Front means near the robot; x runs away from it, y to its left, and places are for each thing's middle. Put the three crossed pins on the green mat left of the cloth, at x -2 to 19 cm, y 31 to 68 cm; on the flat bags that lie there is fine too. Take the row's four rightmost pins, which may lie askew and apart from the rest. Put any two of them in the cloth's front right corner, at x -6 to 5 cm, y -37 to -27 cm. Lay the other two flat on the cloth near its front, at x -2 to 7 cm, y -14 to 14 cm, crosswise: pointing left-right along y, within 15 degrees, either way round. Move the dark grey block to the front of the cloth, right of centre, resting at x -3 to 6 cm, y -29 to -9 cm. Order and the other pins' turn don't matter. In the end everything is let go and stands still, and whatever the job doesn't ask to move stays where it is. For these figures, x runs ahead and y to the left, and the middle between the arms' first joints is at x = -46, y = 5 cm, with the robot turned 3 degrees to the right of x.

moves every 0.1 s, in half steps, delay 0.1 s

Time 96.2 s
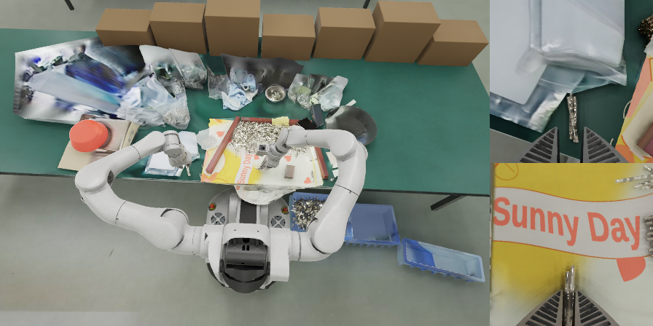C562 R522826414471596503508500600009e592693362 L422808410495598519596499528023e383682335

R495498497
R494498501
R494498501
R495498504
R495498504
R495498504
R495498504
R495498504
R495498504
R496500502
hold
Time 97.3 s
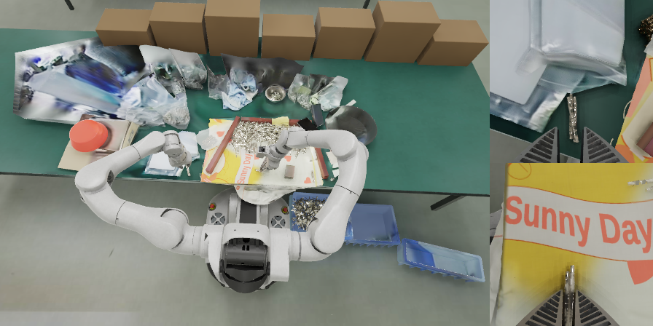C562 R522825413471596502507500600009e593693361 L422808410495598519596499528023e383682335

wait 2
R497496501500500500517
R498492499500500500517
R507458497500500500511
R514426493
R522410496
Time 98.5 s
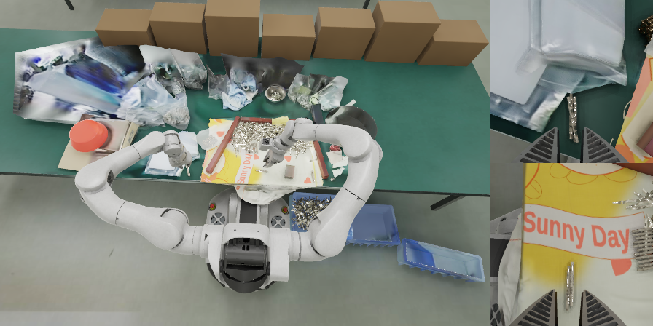C562 R525807412471596503507499600025e597681355 L422808410495598519596499528023e383682335

R503500495
R503502495
R503502495
R503500495
R503502495
R503502495
R503502495
R503502495
R503502495
R502500497
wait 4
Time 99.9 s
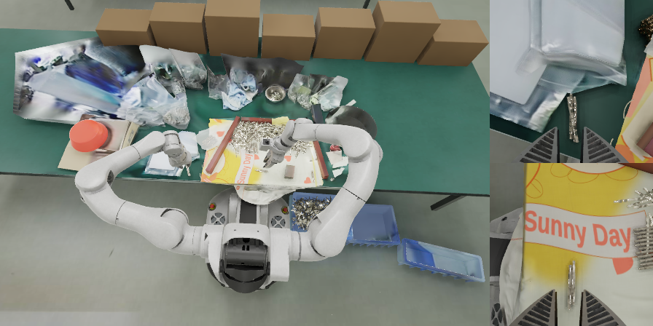C562 R525807412471596503507499600025e597681355 L422808410495598519596499528023e383682335

hold
hold
hold
hold
hold
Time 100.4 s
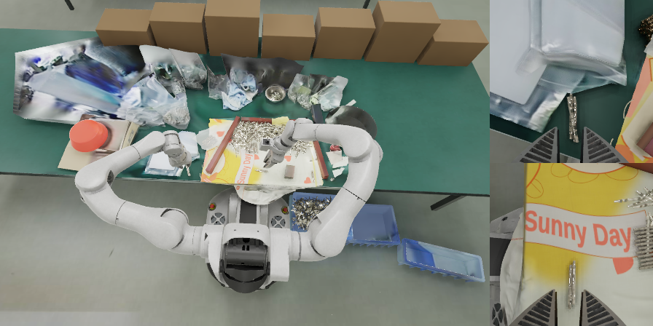C562 R525807412471596503507500600025e597681355 L422808410495598519596499528023e383682335

hold
hold
hold
hold
hold
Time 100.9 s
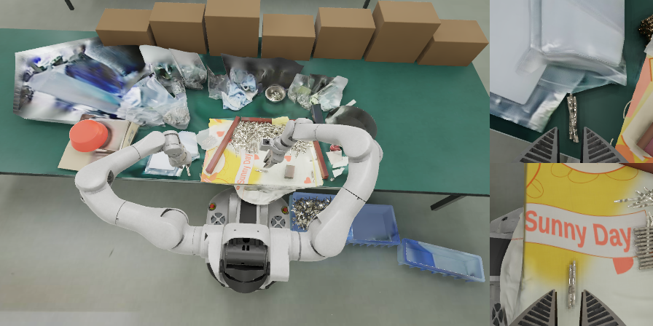C562 R525807412471596503507500600025e597681355 L422808410495598519596499528023e383682335

done
